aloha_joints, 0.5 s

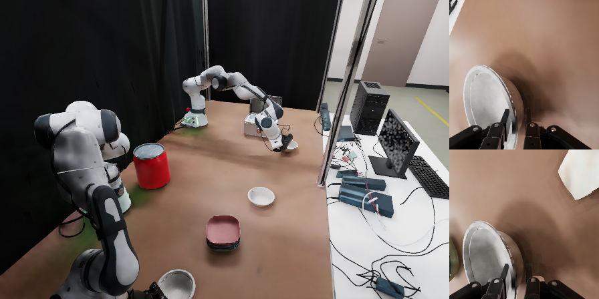R joints -44 37 -6 -109 48 118 -55, 453 -851 33, 31 56 -77, -37 -68 -64, 23. L joints -27 62 -6 -65 51 116 -28, 732 294 34, 31 56 -77, -37 -67 -64, 21. Camera 782 -1179 875, -27 82 -51, 95 31 0
[-0.463, 1.078, -0.102, -1.138, 0.897, 2.017, -0.489, 0.24, -0.776, 0.638, -0.105, -1.909, 0.836, 2.067, -0.957, 0.26]

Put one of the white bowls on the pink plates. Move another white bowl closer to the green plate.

[-0.458, 1.077, -0.106, -1.135, 0.889, 2.017, -0.478, 0.11, -0.774, 0.638, -0.105, -1.910, 0.836, 2.072, -0.954, 0.10]
